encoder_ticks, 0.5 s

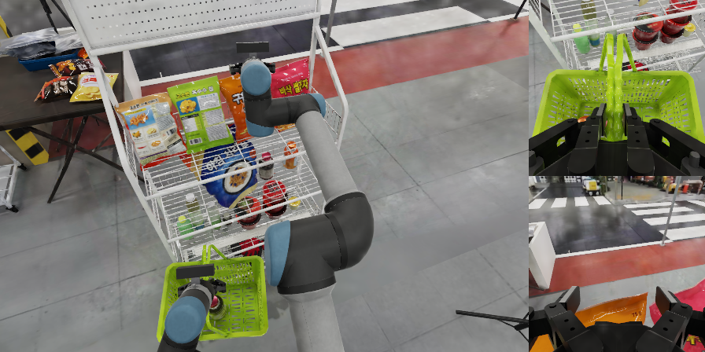R joints -187 -28 22 -151 -98 3, 1032 -278 1129, 89 -25 -38, -27 -96 0, 85. L joints -222 -67 135 -191 -74 -24, 521 47 770, 56 -15 -81, -25 -97 1, 19. Camera 149 -1 1634, 62 -22 -76, -34 -94 0
-80,1724,2303,327,936,2084,85,-482,1283,3589,-124,1201,1780,19

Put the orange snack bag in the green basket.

-76,1764,2232,358,925,2090,85,-482,1283,3589,-124,1201,1780,0
